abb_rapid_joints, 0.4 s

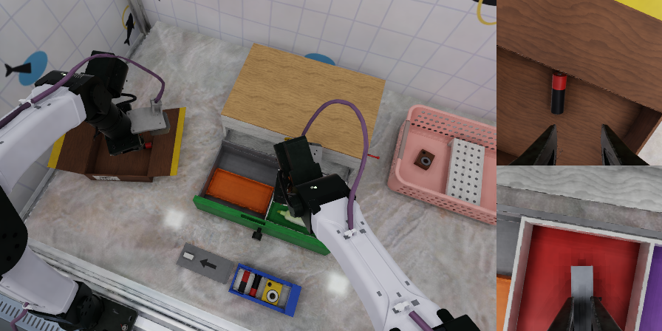R joints 41 121 93 -40 11 26, 399 -18 73, 40 9 -91, 19 -98 -1, 11. L joints 10 106 79 -56 3 60, 364 363 92, 15 -2 -99, -76 -64 -10, 28. Camera 144 0 753, 36 14 -92, 35 -94 0
T_ROB_R: MoveAbsJ [40.6,121.0,93.3,-40.4,10.8,26.5], vmax, fine, tool0;
T_ROB_R: g_MoveTo 11.1;
T_ROB_L: MoveAbsJ [9.6,105.5,78.9,-55.7,3.1,60.5], vmax, fine, tool0;
T_ROB_L: g_MoveTo 27.7;

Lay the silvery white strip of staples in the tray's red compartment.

T_ROB_R: MoveAbsJ [40.9,121.6,93.6,-39.8,11.6,27.0], vmax, fine, tool0;
T_ROB_R: g_MoveTo 0.0;
T_ROB_L: MoveAbsJ [11.7,110.8,82.7,-52.2,5.1,68.0], vmax, fine, tool0;
T_ROB_L: g_MoveTo 28.5;
